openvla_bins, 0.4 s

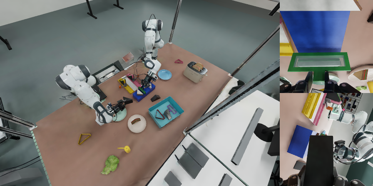R -154 95 1202, 68 -54 50, -15 -77 -62, 45. L 31 -60 1310, -51 80 32, 69 60 -40, 22. Camera 1204, 0 -55 -83

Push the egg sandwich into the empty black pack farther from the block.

159 104 158 167 139 169 15 128 128 128 128 128 128 1
